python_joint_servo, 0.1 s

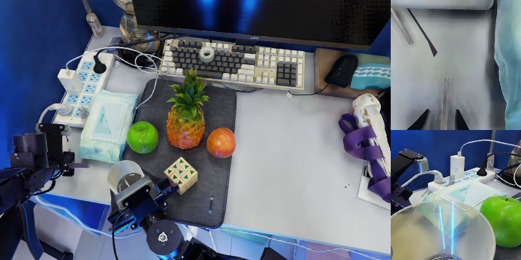R joints 58 126 60 61 21 -1, 356 135 103, 80 59 -11, 60 -80 1, 76. L joints 2 107 60 -5 -3 7, 449 335 18, 56 7 -82, -1 -100 -9, 21. Camera 139 -18 764, 47 0 -88, 1 -100 0
right.servo_j([1.009, 2.202, 1.054, 1.071, 0.368, -0.014])
right.gripper.move(0.076)
left.servo_j([0.031, 1.872, 1.042, -0.089, -0.050, 0.119])
left.gripper.move(0.021)

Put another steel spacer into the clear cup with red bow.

right.gripper.move(0.035)
left.servo_j([0.033, 1.904, 1.038, -0.050, -0.048, 0.121])
left.gripper.move(0.022)
